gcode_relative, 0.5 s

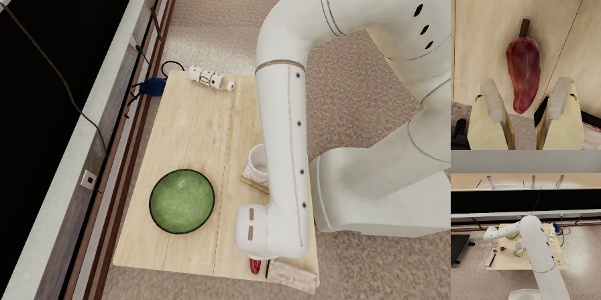R 477 285 60, 0 0 -100, -97 -23 0, 74. Camera 559 325 703, 3 -46 -89, -100 -6 0

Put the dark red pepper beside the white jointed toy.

G91 G1 X-0.9 Y0.7 Z-14.4 A-0.3 B-0.1 C-0.1 S85.2
